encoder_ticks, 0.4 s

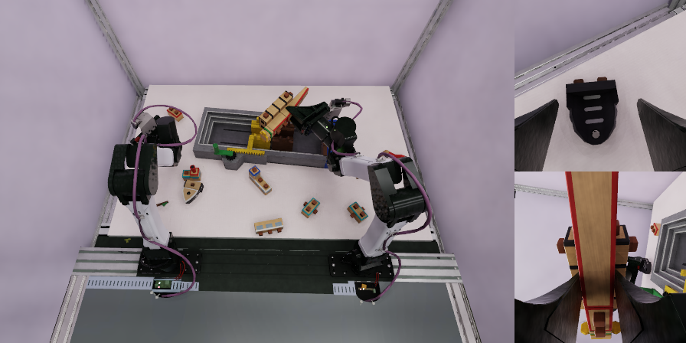R joints 16 101 49 60 -24 86, 434 -79 244, 76 63 13, 17 -1 -98, 31. L joints 2 111 52 32 -51 -24, 441 453 69, 52 81 -27, 85 -53 4, 86. Camera -168 6 935, 48 2 -88, 2 -100 -2
2227,3195,2601,2729,1780,3030,31,2076,3307,2635,2416,1468,1773,86

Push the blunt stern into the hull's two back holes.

2227,3195,2601,2728,1780,3030,0,2082,3357,2671,2482,1397,1825,86
